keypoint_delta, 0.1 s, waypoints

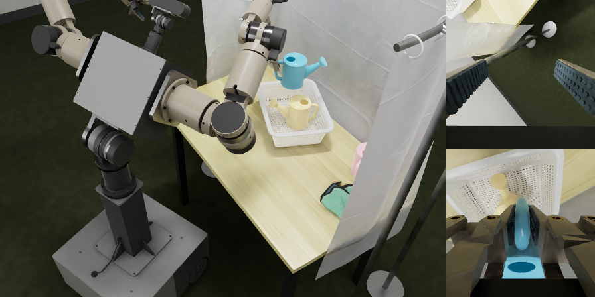R 214 1083 1508, 29 96 -2, 9 0 100, 15. L -310 1014 1778, 55 82 15, -84 53 15, 76. Base. Camera 1349, 0 72 69, 100 0 0

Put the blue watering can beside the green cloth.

R503502499499500513497500483 L500500500500500500500500500
